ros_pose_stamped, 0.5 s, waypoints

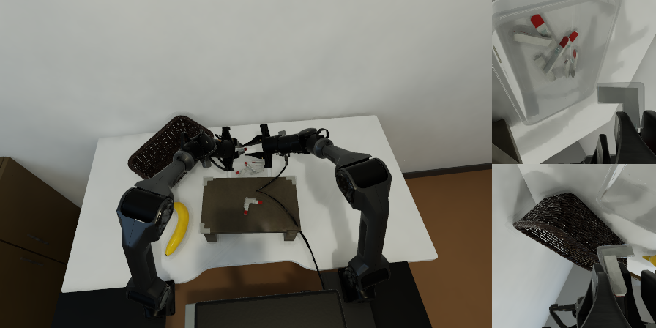R 430 -11 142, 25 81 -52, -88 -3 -48, 29. L 436 19 136, 42 -56 -71, 87 3 49, 14. Camera -108 25 924, 52 -2 -85, -7 -100 -2
right_pose: {position: {x: 0.4301, y: -0.0108, z: 0.1420}, orientation: {x: -0.699, y: 0.521, z: 0.162, w: 0.462}}
right_gripper: {position: 0.0292}
left_pose: {position: {x: 0.4358, y: 0.0191, z: 0.1362}, orientation: {x: 0.697, y: 0.608, z: -0.027, w: 0.379}}
left_gripper: {position: 0.0144}

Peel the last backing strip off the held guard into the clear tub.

right_pose: {position: {x: 0.4323, y: -0.0077, z: 0.1428}, orientation: {x: -0.701, y: 0.519, z: 0.156, w: 0.463}}
right_gripper: {position: 0.0000}
left_pose: {position: {x: 0.4361, y: 0.0188, z: 0.1371}, orientation: {x: 0.698, y: 0.607, z: -0.027, w: 0.379}}
left_gripper: {position: 0.0000}
